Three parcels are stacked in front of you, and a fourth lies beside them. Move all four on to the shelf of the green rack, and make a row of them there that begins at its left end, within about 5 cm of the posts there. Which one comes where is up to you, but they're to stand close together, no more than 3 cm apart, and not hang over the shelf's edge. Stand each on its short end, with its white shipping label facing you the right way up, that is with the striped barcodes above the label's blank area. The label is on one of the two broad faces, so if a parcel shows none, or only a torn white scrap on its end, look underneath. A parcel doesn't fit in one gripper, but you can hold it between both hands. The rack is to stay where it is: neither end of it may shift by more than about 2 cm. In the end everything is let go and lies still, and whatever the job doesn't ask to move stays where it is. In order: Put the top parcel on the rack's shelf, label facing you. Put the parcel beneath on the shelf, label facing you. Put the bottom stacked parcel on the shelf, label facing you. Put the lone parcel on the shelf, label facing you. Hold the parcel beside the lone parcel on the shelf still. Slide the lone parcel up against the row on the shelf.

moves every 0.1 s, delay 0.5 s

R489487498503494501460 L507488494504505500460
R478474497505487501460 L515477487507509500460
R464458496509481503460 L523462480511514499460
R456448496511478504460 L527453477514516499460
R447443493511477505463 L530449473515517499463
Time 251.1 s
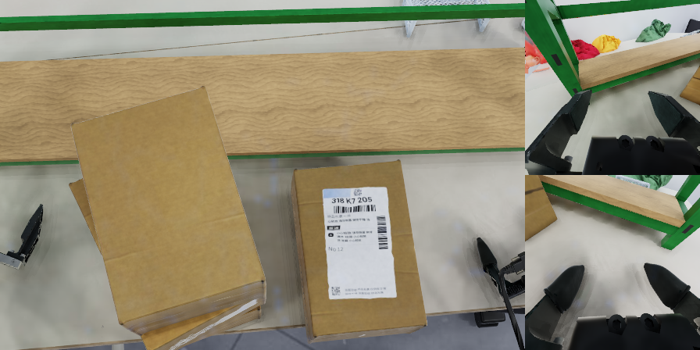C573 R577725302468546583591490541082e566690227 L419713308532517593593512466082e430696230

R443440491511476505479 L531447471516517499479
R439441489511477506500 L532448469516516499500
R438442488510478507500 L532450468516515498500
R436445486509479507500 L533453467515514498500
R436448485508479507500 L533456467515513499500
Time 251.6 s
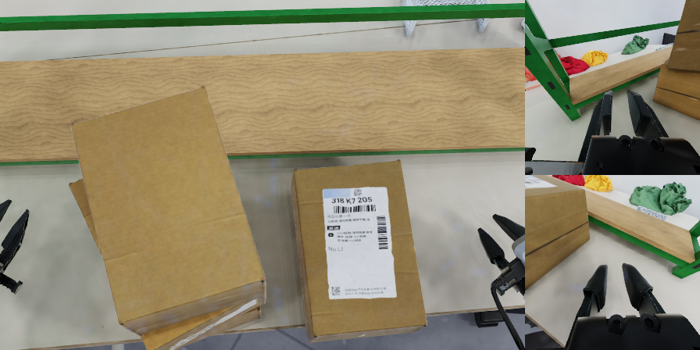C573 R563710299445537575577487562002e567687223 L428701299549505587585517451002e429695223

R435451483508480508500 L534460467516513499500
R434455481507480509500 L534463466516512499500
R434463479506480509500 L534469469517511499500
R436470478505480508500 L534474471517511500500
R446482479503483508500 L532484477516509500500
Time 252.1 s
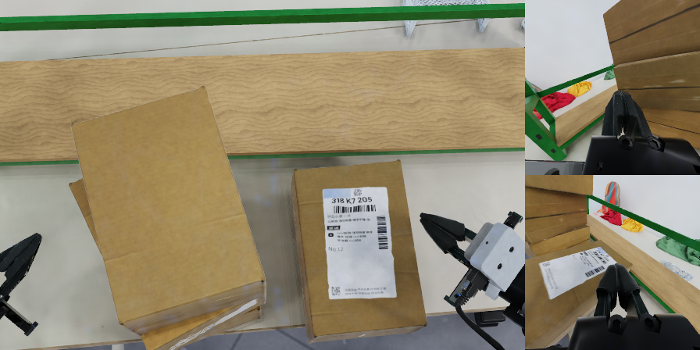C573 R536687294421522557553481582000e570684223 L441681285567486573573528438000e430693213

R453491480502484507500 L530493482514508500500
R473498487500491505500 L519500490509504501500
R487500494499496502500 L510502496504502501500
R498501500 L503502499
hold
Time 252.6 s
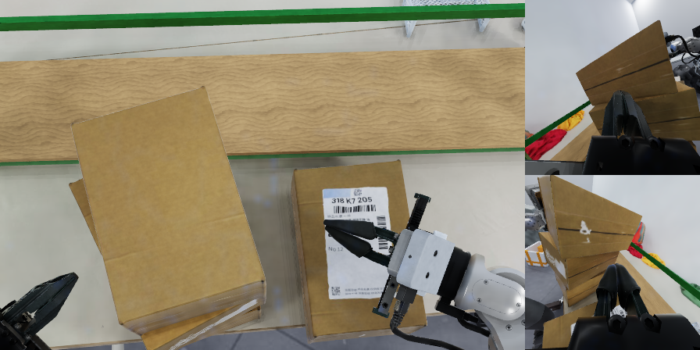C573 R508670287406507532530474592000e570684232 L455668272577468555563543436000e433694208

hold
hold
hold
hold
hold
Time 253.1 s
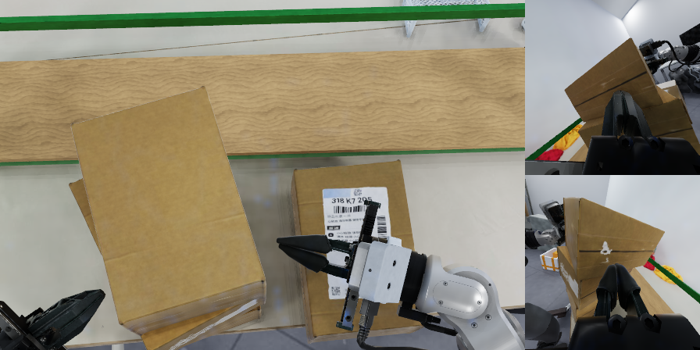C573 R502669283403503524523475594000e568686236 L460667270580465549561549437000e436696208

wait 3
R491496497 L506497502
R483492495 L513494504
R481493490500497500500 L515496504
R484498489499496500500 L514499503500501501500
R489500488499495500500 L510501501499502502500
R491499486500493501500 L509503499499504503500
R491496482500491501500 L509500497499505503500
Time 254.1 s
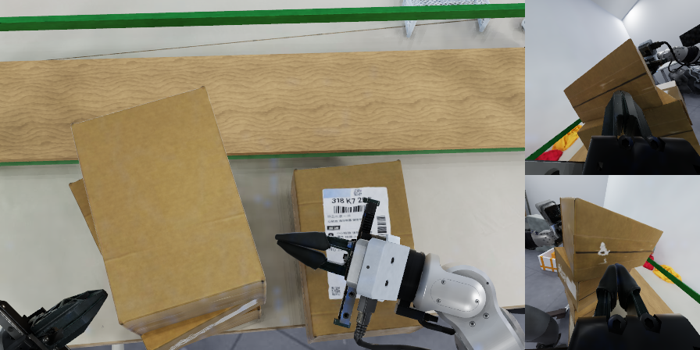C573 R499667284403502526524475594000e567686237 L462666270579464549561548437000e437697208

R490492480501489501500 L509497497500505503500
R489484480501489501500e504489510 L508490498501504503500
R489477479502488502500e505485514 L508484497502504502500
R488465481502488503500 L508471499504504502500
R488457483501488504500 L508462500505504501500
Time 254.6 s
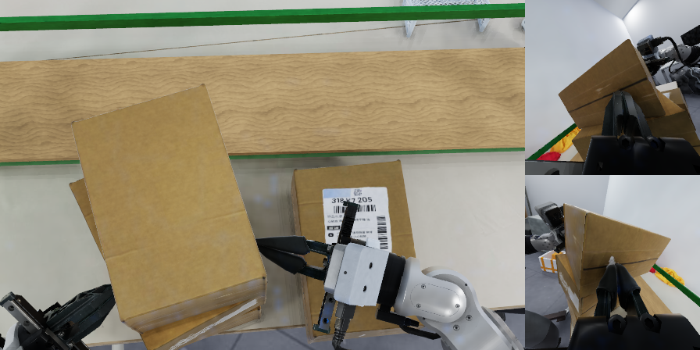C573 R496667283403502525524475594000e567685241 L465666271579465550561548437000e436697209

R487449493501489503500 L506452508506503501500
R485448500499490502500 L504446514507502500500e466474538
R482452511498491501500 L500446524508502500500e468471547
R478459517497490500500 L495452532508501499500
R472470523496491499500 L488461541505499501500
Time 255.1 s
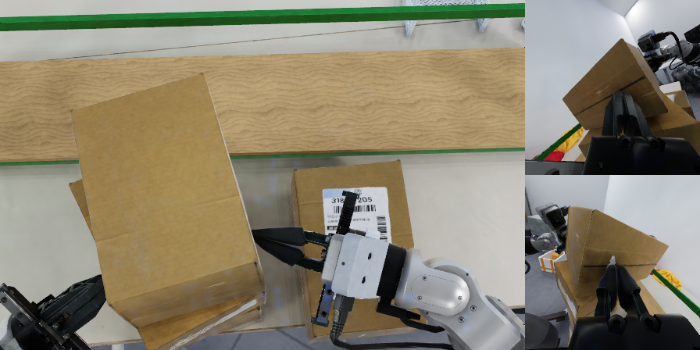C573 R495656284403502525524473593000e567678248 L464658274578465552562549439000e431693213

R468479527497492496500 L484472547500497505500
R463491531496494494500 L480485551496495509500
R459498532496495493500 L477492551494494511500
R456501532497496494500 L476498552493494512500
R454499531499497494500 L477501553493494512500
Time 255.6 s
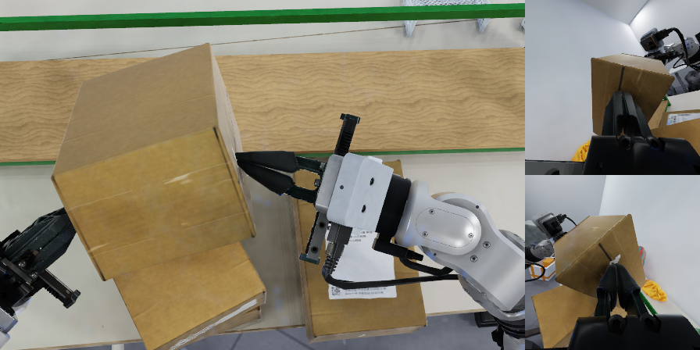C573 R491634297404499528527472592000e561662263 L459636288574456551567552447000e420684230

R452499528500496495500 L478508554492494512500
R451499527501495495500 L480516555490494513500
R456515518502495496500 L487537546488494512500
R463528511503496496500 L494556538486494512500
R471536498504496497500 L503566522487494511500
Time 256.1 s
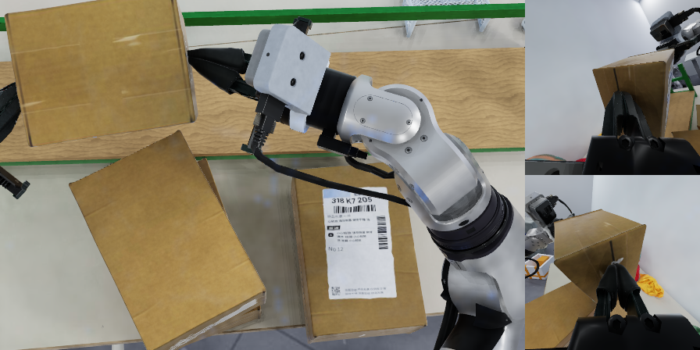C573 R480635320407512535533479592000e546653273 L447631313570468564569554452000e419672247

R475537493504497498500 L510560512490495510500
R478531488505496499500 L513545504496498507500
R479525488505495500500 L512527503502499503500
R480514491506494501500 L510512504506501501500
R481508494506493502500 L508505505507502500500
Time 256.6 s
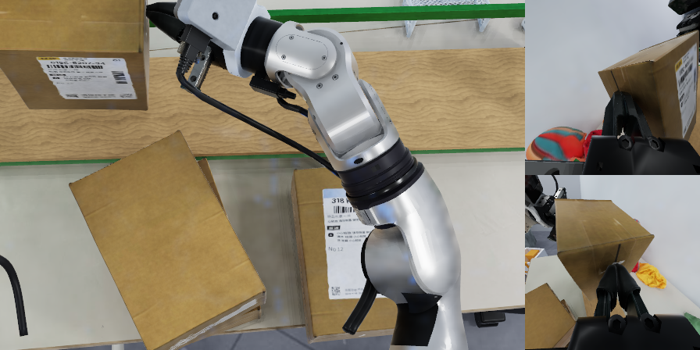C573 R471652335412524541538484591000e531652276 L438648333560493580569554453000e424668258

R482502494506493503500 L508500505507503500500
R484501493505493502500 L508498504506503500500
R484498491504493502500 L508496502505503500500
R485501490502494500500 L508499501503503500500
R489503492501495499500 L503499502502501500500
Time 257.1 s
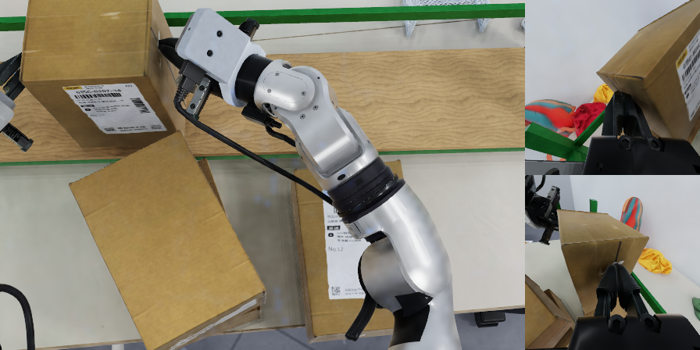C573 R471670337416529545542484589000e532662276 L438671335553507584570553452000e425675255

R494505495500497498500 L497499502501499499500
R503504491500497498500 L487498499
R511502487500496499500 L478495496
R507498487501496499500 L480491497
R499490492502497501500 L488488499503498499500
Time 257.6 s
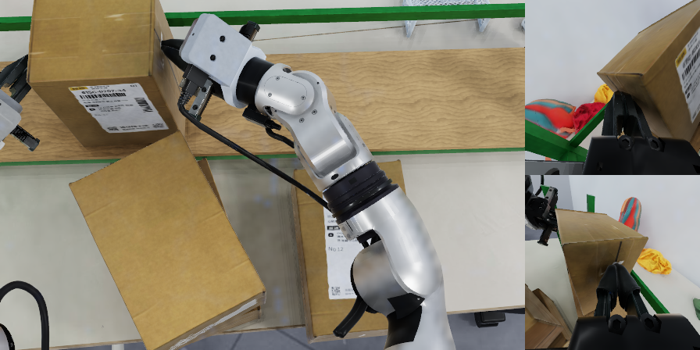C573 R471673339415526547543482588000e531664276 L438673336553503585570554454000e427677257

R495490496 L496489500503499499500
R497492499 L497488501503499499500
R498492499 L496487501503499499500
R498492499 L496488501503499499500
R498492499 L497490501503499499500
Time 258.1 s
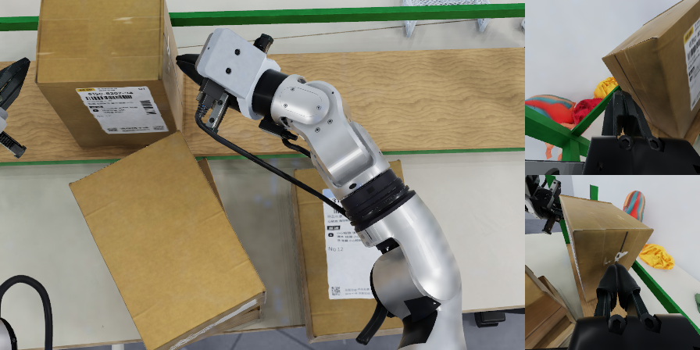C573 R474677335415529543540483590000e535667275 L433676335553506584570554452000e427676258

R499494500 L498494501
R499496501 L499496500
R500498501 L500498500
hold
hold
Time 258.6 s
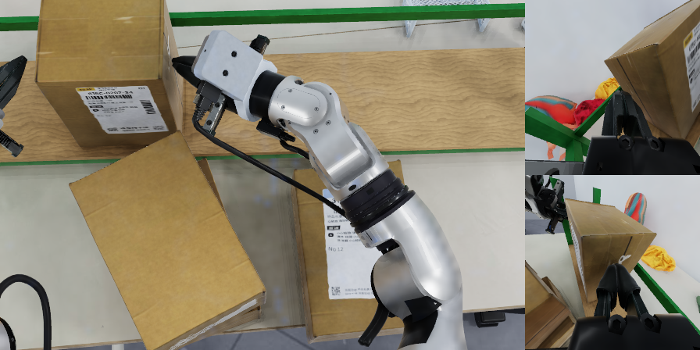C573 R474676335414529543539483590000e535666275 L433674335553504585570554453000e427676258

hold
hold
R509497487500499500500 L504501483501507499500
R519494474499497501500 L508501466502514498500
R526495460499495502500 L516500447505520497500
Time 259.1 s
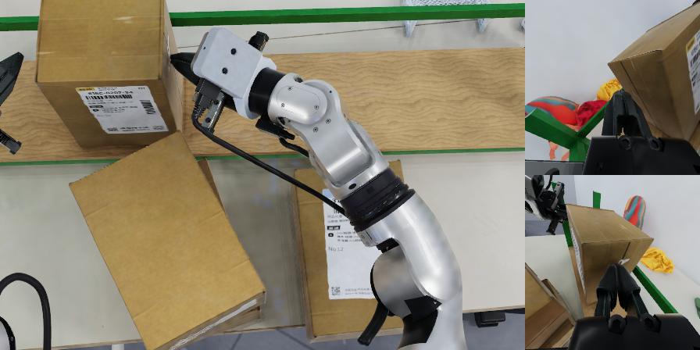C573 R473675335414528543539482590000e537667275 L433673335553503585570554454000e426676256

R524496452498494503500 L523497439507522496500
R524500450499494503500 L528497433508521496500
R523502450500494503500 L529496433510519496500
R521507453500495503500 L530498433510517497500
R520509454500495503500 L530500434511515498500
R518512455501495503500 L531505435511513499500
